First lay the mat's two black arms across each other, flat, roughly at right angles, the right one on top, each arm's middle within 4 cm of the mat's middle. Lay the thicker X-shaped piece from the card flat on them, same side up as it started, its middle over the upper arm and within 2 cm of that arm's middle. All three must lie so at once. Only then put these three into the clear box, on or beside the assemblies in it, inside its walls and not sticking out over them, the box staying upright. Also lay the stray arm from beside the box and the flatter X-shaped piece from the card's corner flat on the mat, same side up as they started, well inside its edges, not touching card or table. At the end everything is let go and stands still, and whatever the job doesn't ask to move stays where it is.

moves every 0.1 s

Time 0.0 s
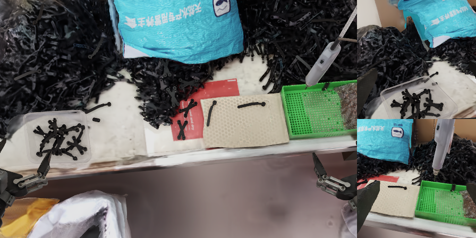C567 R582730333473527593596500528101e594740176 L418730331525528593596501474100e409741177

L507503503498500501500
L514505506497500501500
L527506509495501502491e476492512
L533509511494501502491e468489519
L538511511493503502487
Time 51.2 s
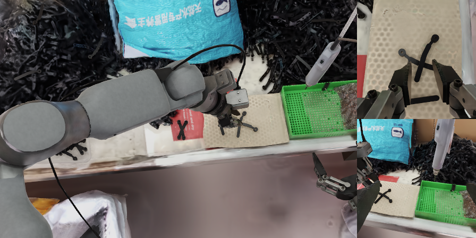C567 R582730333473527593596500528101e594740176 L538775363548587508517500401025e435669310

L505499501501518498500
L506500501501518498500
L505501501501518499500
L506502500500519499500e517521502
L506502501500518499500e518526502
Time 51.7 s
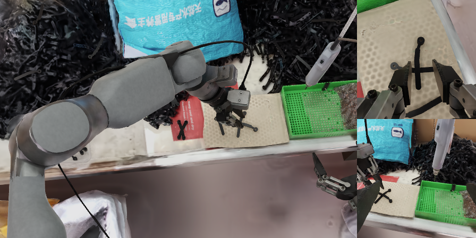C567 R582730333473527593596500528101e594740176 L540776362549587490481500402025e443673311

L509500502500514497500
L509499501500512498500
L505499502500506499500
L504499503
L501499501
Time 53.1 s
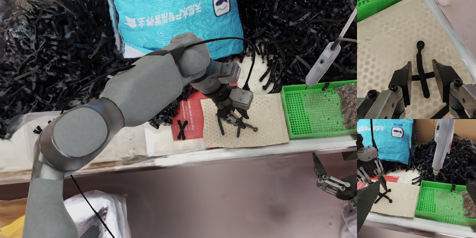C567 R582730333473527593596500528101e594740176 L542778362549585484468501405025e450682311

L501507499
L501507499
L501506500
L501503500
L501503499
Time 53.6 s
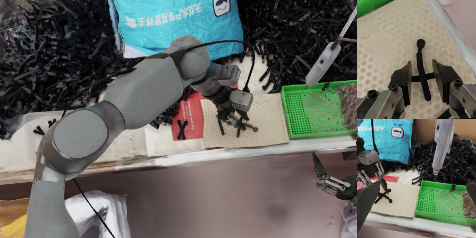C567 R582730333473527593596500528101e594740176 L543781362550585484467501405025e450685311

L500502500
hold
L501500500500499500482
L501501499500500500482
L500501499500500500488
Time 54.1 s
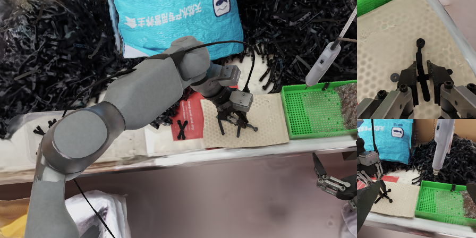C567 R582730333473527593596500528101e594740176 L543781362550585484468501405012e449686311

L500500500500500500495
L500500500500500500495
L500500500500500500495
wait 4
L499493500
L498485500
L488481499500498500490
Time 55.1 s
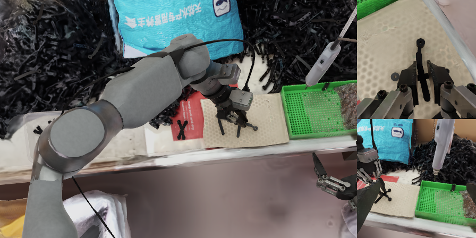C567 R582730333473527593596500528101e594740176 L542778362549585484468501405012e447684311

L477481497500497500490
L469488495500497500490e456496498
L469494494500498499490e457503496
L471496492499498498490
L468498492499498500490
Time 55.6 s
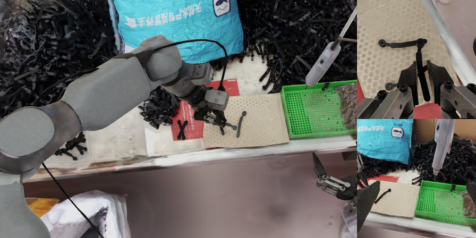C567 R582730333473527593596500528101e594740176 L526774360551585486473500404012e428681309

L467497494500497500490
L466497495
L465498494500498500490e465502489
L466498494500497500490e466503487
L468497493499497499490
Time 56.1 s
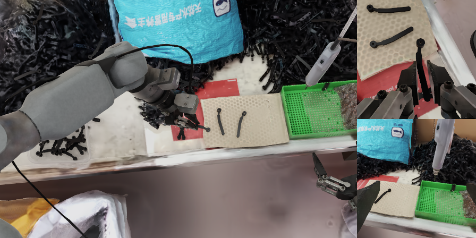C567 R582730333473527593596500528101e594740176 L508773357551585489478501402012e411680303

L468498494500498500490
L467497495500498500490
L467497495500498500490
L466498495500497500490
L466498494e472504482
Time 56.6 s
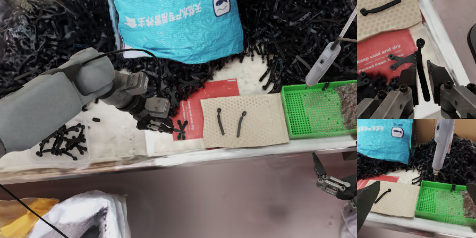C567 R582730333473527593596500528101e594740176 L491772354552585492483501401012e397678295

L465498495500498500490e473505481
L468497495500497499490
L468498495500497500490
L467498494500497500490
L466497494
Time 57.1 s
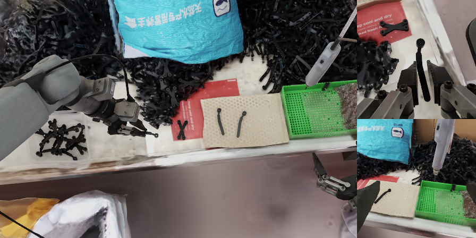C567 R582730333473527593596500528101e594740176 L476771352552585494488501401012e387679286

L466498495500498500490
L467498496500497500490e481505479
L466498495500497500490e481506478
L467498495500497500490
L467498495500498500490
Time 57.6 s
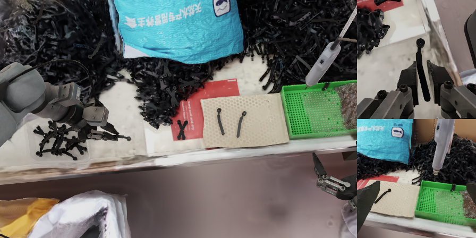C567 R582730333473527593596500528101e594740176 L457770348552585497493501400012e377679275

L467499495500498500490
L465500496500497500490
L465500496500497500490
L464500497500497500490
L464500497500497500490e489505481
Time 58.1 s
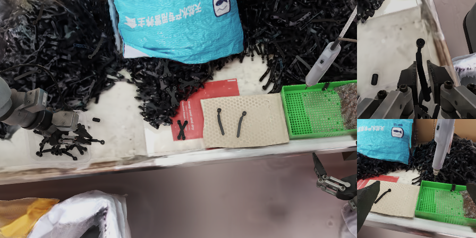C567 R582730333473527593596500528101e594740176 L442770346553585499496501400012e372679267

L464501497500496500490e489506481
L466500497500496500490
L466500496
L465500497500497500490
L466501497500496500490
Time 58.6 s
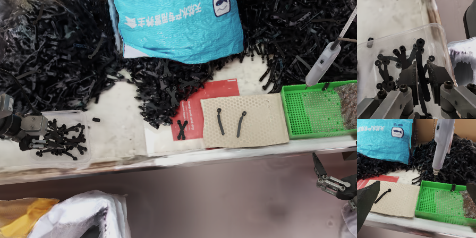C567 R582730333473527593596500528101e594740176 L423770343552585502502501400012e367680258

L478501498
L486508498
L488512498500499500490
L487514497
L489511497
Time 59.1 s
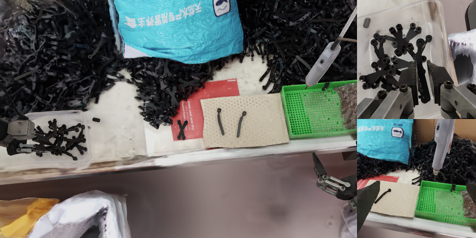C567 R582730333473527593596500528101e594740176 L416773342552585503504501400012e366681256

L494506499
L497506500500498500490
L499508500
L499509498
L500508498
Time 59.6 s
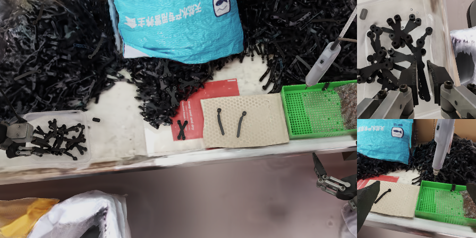C567 R582730333473527593596500528101e594740176 L414777342552585504506501400012e366682255

L500506500
L501506500
L501505500
L501504499500500500514
L501502500500500500509
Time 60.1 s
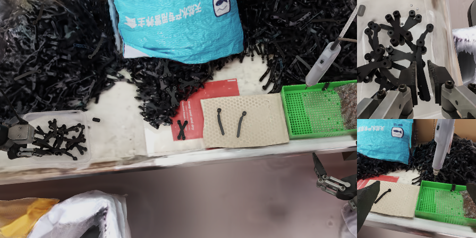C567 R582730333473527593596500528101e594740176 L414779342552585504506501400013e367682256

L501501499500500500506
hold
hold
hold
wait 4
L499492500500498500500
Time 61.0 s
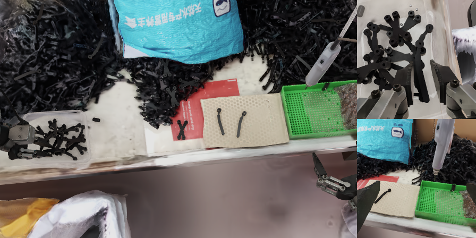C567 R582730333473527593596500528101e594740176 L414779341552585504506501400020e366682255

L500485500
L507476503500493500500
L514471505500488499500
L526479506501487499500
L533491506501487499500
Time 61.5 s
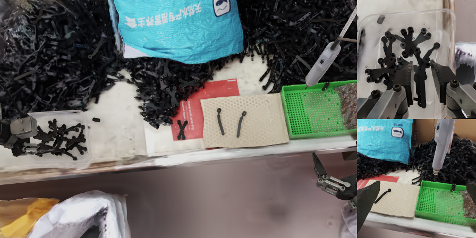C567 R582730333473527593596500528101e594740176 L420771344550586514526500403020e364680249

L539497504501488499505
L536498504500487500505
L537499502500488499505
L538499503500488499500
L537500503500488500500
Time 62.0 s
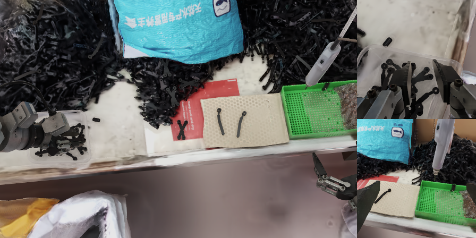C567 R582730333473527593596500528101e594740176 L435771347545586525548501412026e364681248

L539499503500488500500e503509508
L538499503500488499500e504510511
L539498503500488499500
L538499504500488500505
L539499503500488499505
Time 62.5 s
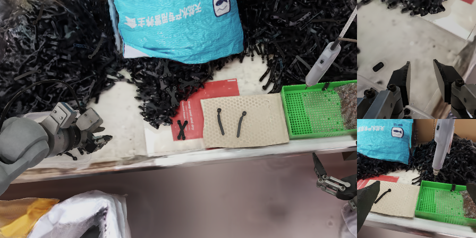C567 R582730333473527593596500528101e594740176 L452771351537586536569501428027e366684255

L537499503500488499505
L536499503500488500500
L538499504500488500500
L539499504501488499500e522501535
L538499505501488499500e525498537
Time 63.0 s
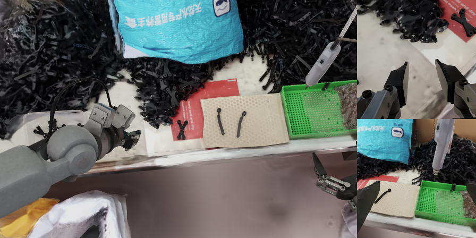C567 R582730333473527593596500528101e594740176 L471771355526585545586500450032e376688272

L535501504500488501500
L536503505500488500500
L536505505500487499500
L534507506500486499500
L533508506500488499500
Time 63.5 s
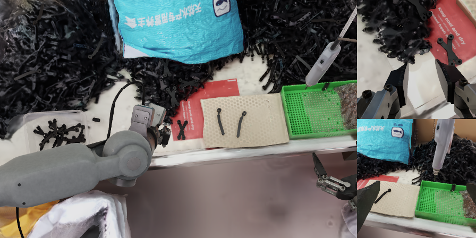C567 R582730333473527593596500528101e594740176 L487774358514585550596501472032e391693289

L521505504500493499500
L516505504500494500500
L515506505500492500500
L519506502500494499500
L514505503500495499500
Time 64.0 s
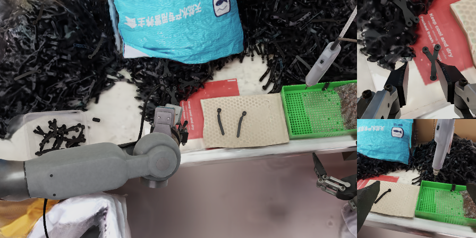C567 R582730333473527593596500528101e594740176 L495777360508585552599501484032e402698296

L509503502500496499500
L507503502500497500500
L506504502499496500500
L508505502499496499500
L507505502500497499500
